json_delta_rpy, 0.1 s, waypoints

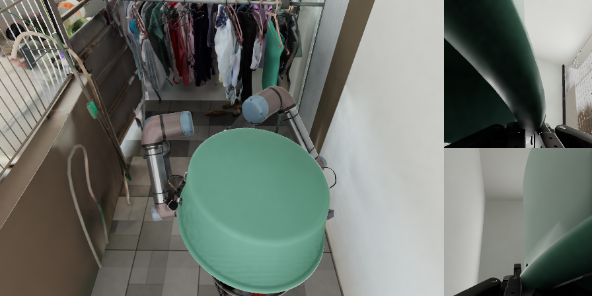R -716 -518 752, -78 14 61, 10 99 -10, 8. L -666 9 782, -78 -5 63, 10 97 21, 6. Camera -1287 -153 1696, 71 1 -71, 1 -100 0

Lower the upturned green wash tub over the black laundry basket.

{"right": {"position": {"x": -4.9, "y": -9.5, "z": -14.4}, "rotation": {"roll": -2.0, "pitch": 0.9, "yaw": 0.0}, "grip": 0.00}, "left": {"position": {"x": -2.3, "y": -9.2, "z": -30.8}, "rotation": {"roll": -1.9, "pitch": 0.6, "yaw": 0.0}, "grip": 0.00}}
